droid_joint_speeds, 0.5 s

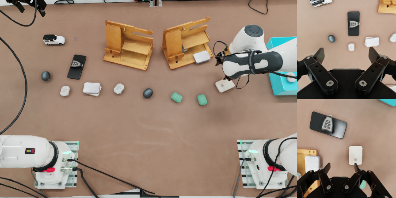R joints 30 8 -9 -145 5 154 86, 429 -349 71, 1 2 -100, -93 -36 -2, 88. L joints 0 -2 -2 -101 3 96 10, 541 508 419, -4 6 -100, -23 -97 -5, 88. Camera -48 26 1045, 32 2 -95, -1 -100 -3

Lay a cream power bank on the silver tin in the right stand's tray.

[-0.03, 0.07, 0.01, -0.10, 0.05, 0.13, -0.09, 0.00, 0.00, 0.00, 0.00, 0.00, 0.00, 0.00, 0.00, 0.01]
